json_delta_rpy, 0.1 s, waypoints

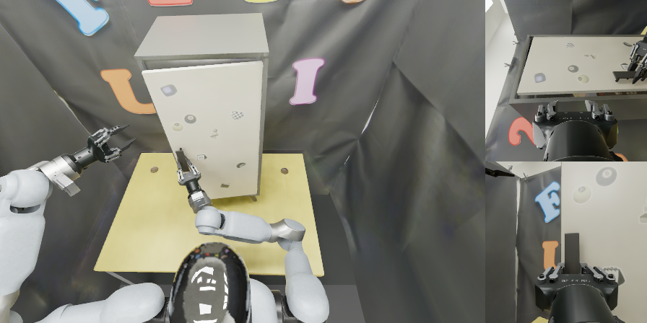R 538 212 524, 88 43 17, 44 -90 0, 29. L 465 318 742, 78 -62 -9, -7 5 -100, 59. Camera -71 -62 1250, 63 2 -78, 0 -100 -2

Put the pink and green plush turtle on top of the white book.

{"right": {"position": {"x": 19.5, "y": 3.0, "z": -1.7}, "rotation": {"roll": -0.3, "pitch": 0.1, "yaw": -0.6}, "grip": 0.00}, "left": {"position": {"x": 0.5, "y": 0.2, "z": -0.4}, "rotation": {"roll": 0.0, "pitch": 0.1, "yaw": 0.7}, "grip": 0.59}}
